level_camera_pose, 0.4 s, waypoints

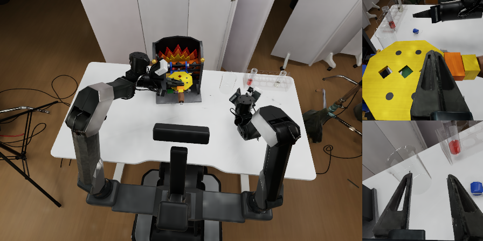R 291 759 589, 23 24 94, 87 39 -31, 38. L 3 637 536, 97 23 7, 6 5 -100, 0. Camera 902, 1 87 50, 100 -1 0
R573690397523524594587539469038 L501659384597523507506505400000

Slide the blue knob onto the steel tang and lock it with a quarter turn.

R587719399543533584589501454039
